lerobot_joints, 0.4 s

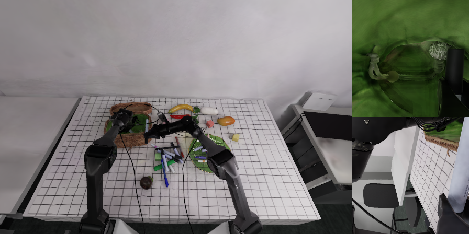R joints 27 138 -118 78 67 -18, 392 141 169, -17 94 -31, 18 -28 -94, 15. L joints -4 129 -106 13 56 -62, 514 285 48, 27 17 -95, 75 -66 10, 15. Camera -65 10 894, 63 -2 -78, 1 -100 3
{"right_j1.pos": 27.1, "right_j2.pos": 138.5, "right_j3.pos": -117.9, "right_j4.pos": 77.6, "right_j5.pos": 67.5, "right_j6.pos": -18.4, "right_grip.pos": 15, "left_j1.pos": -4.1, "left_j2.pos": 128.6, "left_j3.pos": -105.7, "left_j4.pos": 13.1, "left_j5.pos": 56.3, "left_j6.pos": -61.7, "left_grip.pos": 15}

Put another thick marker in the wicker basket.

{"right_j1.pos": 28.1, "right_j2.pos": 140.9, "right_j3.pos": -120.0, "right_j4.pos": 80.3, "right_j5.pos": 67.6, "right_j6.pos": -22.3, "right_grip.pos": 0, "left_j1.pos": -4.7, "left_j2.pos": 129.4, "left_j3.pos": -105.2, "left_j4.pos": 14.1, "left_j5.pos": 55.4, "left_j6.pos": -62.7, "left_grip.pos": 0}
